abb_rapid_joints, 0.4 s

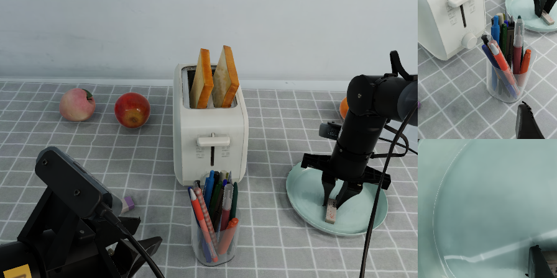R joints 8 128 -97 5 67 25, 415 -220 15, -11 5 -99, -35 -94 -1, 15. L joints -42 57 -28 5 9 -7, 225 92 192, 62 -55 -56, -67 -74 -1, 28. Camera 16 29 525, 74 -3 -67, -1 -100 3
T_ROB_R: MoveAbsJ [7.8,128.4,-96.5,5.3,67.2,25.2], vmax, fine, tool0;
T_ROB_R: g_MoveTo 14.9;
T_ROB_L: MoveAbsJ [-42.3,56.9,-28.4,4.8,8.8,-6.5], vmax, fine, tool0;
T_ROB_L: g_MoveTo 27.8;

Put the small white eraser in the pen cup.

T_ROB_R: MoveAbsJ [9.0,118.5,-91.0,4.8,66.3,24.0], vmax, fine, tool0;
T_ROB_R: g_MoveTo 11.7;
T_ROB_L: g_MoveTo 28.0;
